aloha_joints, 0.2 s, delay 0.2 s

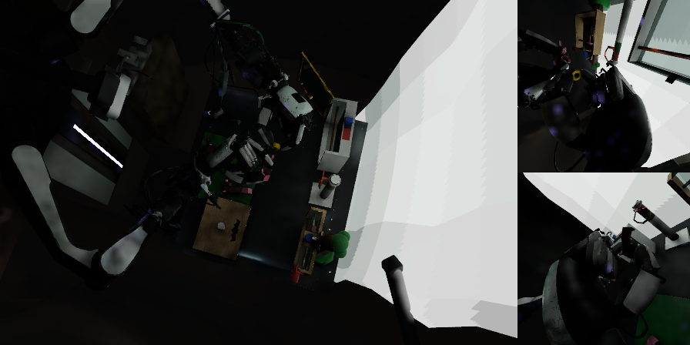R joints -41 -84 59 5 74 -149, 471 -1 178, 91 13 -39, -20 -69 -69, 23, tips 19 96 72, 20 48 77, 16 74 8, 35 72 0, 52 73 -14. L joints 31 -57 68 0 -33 4, 484 66 194, -13 -99 -1, 99 -13 4, 19, tips 33 -91 67, 30 -44 68, 21 -72 11, 36 -69 -3, 50 -67 -14. Camera 531 -268 1162, -7 25 -97, 97 26 0
[0.536, -0.986, 1.184, 0.009, -0.570, 0.061, 0.20, 0.033, -0.091, 0.067, 0.030, -0.044, 0.068, 0.021, -0.072, 0.011, 0.036, -0.069, -0.003, 0.050, -0.067, -0.014, -0.724, -1.459, 1.027, 0.089, 1.299, -2.593, 0.24, 0.019, 0.096, 0.072, 0.020, 0.048, 0.077, 0.016, 0.074, 0.008, 0.035, 0.072, 0.000, 0.052, 0.073, -0.014]

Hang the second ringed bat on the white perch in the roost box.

[0.594, -1.033, 1.197, -0.044, -0.629, 0.099, 0.12, 0.033, -0.091, 0.067, 0.030, -0.044, 0.068, 0.021, -0.072, 0.012, 0.036, -0.069, -0.003, 0.050, -0.067, -0.014, -0.724, -1.459, 1.027, 0.089, 1.299, -2.593, 0.00, 0.019, 0.096, 0.072, 0.020, 0.048, 0.077, 0.016, 0.074, 0.008, 0.035, 0.072, 0.000, 0.052, 0.073, -0.014]
